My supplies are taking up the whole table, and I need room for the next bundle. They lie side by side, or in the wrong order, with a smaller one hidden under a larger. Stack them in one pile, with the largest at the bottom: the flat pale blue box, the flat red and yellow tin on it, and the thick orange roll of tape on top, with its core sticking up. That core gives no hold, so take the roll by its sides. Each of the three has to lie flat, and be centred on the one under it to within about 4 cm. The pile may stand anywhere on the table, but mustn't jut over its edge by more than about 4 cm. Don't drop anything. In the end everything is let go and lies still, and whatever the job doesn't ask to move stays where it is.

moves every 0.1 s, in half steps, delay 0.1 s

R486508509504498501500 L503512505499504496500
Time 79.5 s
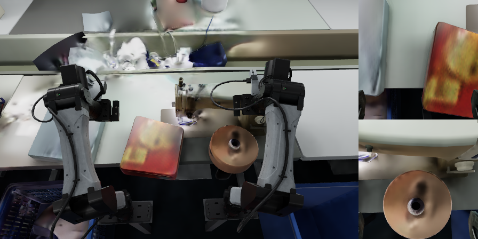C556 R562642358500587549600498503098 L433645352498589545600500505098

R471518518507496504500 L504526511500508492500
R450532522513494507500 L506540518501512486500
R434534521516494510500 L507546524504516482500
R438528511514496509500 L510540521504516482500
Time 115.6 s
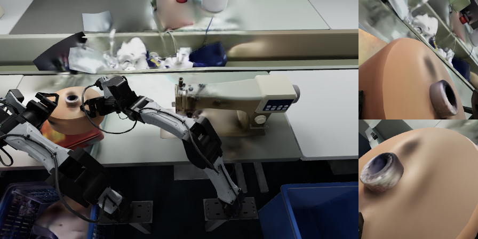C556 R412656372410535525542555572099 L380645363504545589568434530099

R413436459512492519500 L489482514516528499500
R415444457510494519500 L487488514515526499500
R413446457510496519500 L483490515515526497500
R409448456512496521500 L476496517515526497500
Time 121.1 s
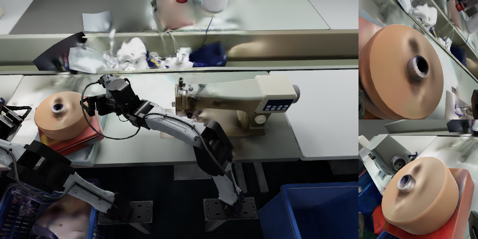C556 R420645370413528540549553569099 L363646350516546587569432523099

R521508490 L523464487506502510500
R522508491 L523464487506504510500
R520508492 L521464488506504510500
R515508495 L516464491508502512500
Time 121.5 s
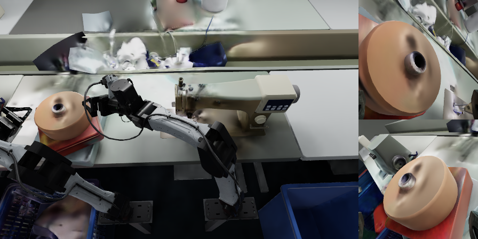C556 R423645368413528540549553569099 L365646348517546587568430524099

R511510496 L511464496509502514500
R507512497 L515464497508502512500
R507514497 L513466499508502512500
R507514497 L513466499508502510500
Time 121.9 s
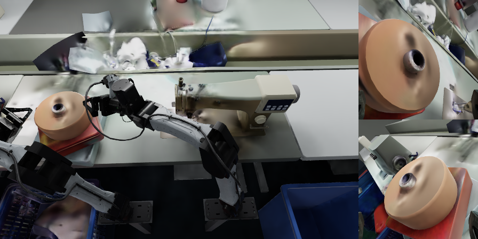C556 R423644368413528540549553569099 L366645348517546587569431523099

R507514497 L511472498506502510500
R505510497 L506482499505500505500
R502504498 L500492500
hold
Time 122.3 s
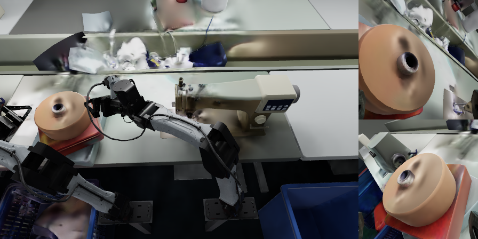C556 R424646368412529539548553569099 L367641347516544589572433520099

hold
L498504500
hold
hold
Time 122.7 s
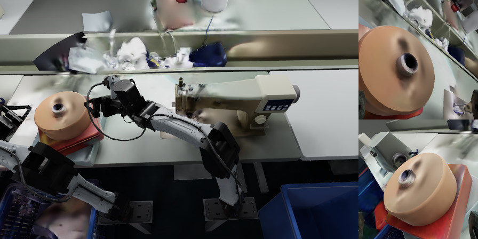C556 R424646368412529539548553570099 L367641347515544589572433520099

hold
hold
hold
hold
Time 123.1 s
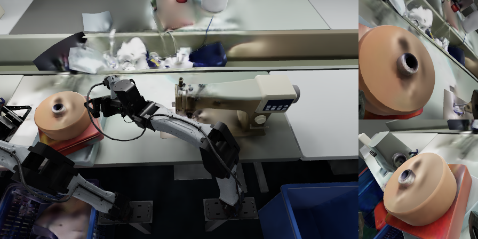C556 R424646368412529539548553570099 L367641347515544589571433520099

hold
hold
hold
hold
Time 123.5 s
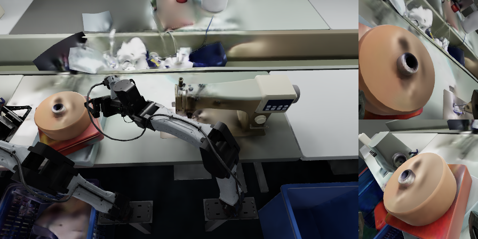C556 R424646368412529539548553570099 L367641347515544589571433521099

hold
hold
hold
hold
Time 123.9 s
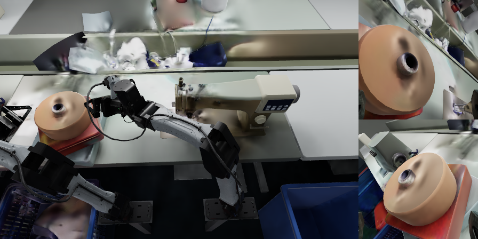C556 R424646368412529539548553570099 L367641347515544589571433521099

done
